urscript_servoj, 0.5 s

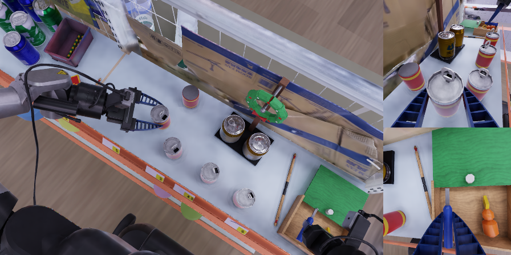R joints 11 -99 -13 -134 -88 54 -40, 330 -278 68, 37 23 -90, -6 -96 -27, 15. L joints -46 100 -75 -104 15 -43 39, 375 218 95, 39 -86 -34, -91 -41 0, 52. Camera 201 4 843, 25 15 -96, 52 -85 0
servoj([0.1900, -1.7361, -0.2343, -2.3452, -1.5394, 0.9483, -0.7045]) # right
rq_move(218) # right
servoj([-0.8098, 1.7461, -1.3065, -1.8161, 0.2663, -0.7591, 0.6863]) # left
rq_move(126) # left

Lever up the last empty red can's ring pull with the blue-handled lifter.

servoj([-0.0174, -1.7848, 0.0872, -2.3470, -1.4530, 0.8404, -0.6467]) # right
rq_move(255) # right
rq_move(152) # left
